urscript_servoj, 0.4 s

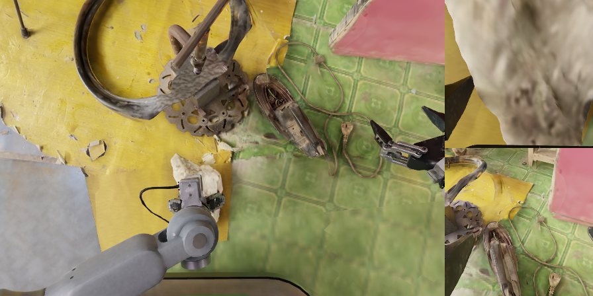R joints -104 45 55 125 46 -35 -7, 415 -336 374, 77 21 -60, 26 -97 0, 101. L joints 54 -65 37 -96 -93 16 -73, 248 45 46, 17 2 -98, 12 -99 0, 100. Camera 298 3 909, 10 -3 -99, 0 -100 3
servoj([-1.8153, 0.7829, 0.9626, 2.1885, 0.8102, -0.6167, -0.1243]) # right
rq_move(0) # right
servoj([0.9367, -1.1353, 0.6377, -1.6748, -1.6189, 0.2832, -1.2691]) # left
rq_move(4) # left

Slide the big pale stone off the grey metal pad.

servoj([0.9308, -1.1543, 0.6368, -1.6332, -1.6155, 0.2791, -1.2503]) # left
rq_move(0) # left
